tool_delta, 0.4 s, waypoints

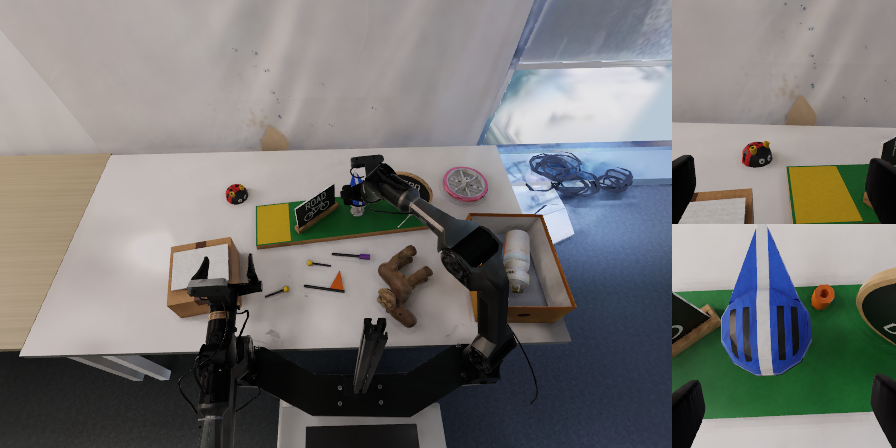R 80 797 622, -6 88 48, 99 0 13, 97. L -266 741 382, -8 2 100, 100 3 8, 99. Camera 966, -1 84 55, 100 1 0

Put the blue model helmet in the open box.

R515486573501503500501 L500500500500500500501
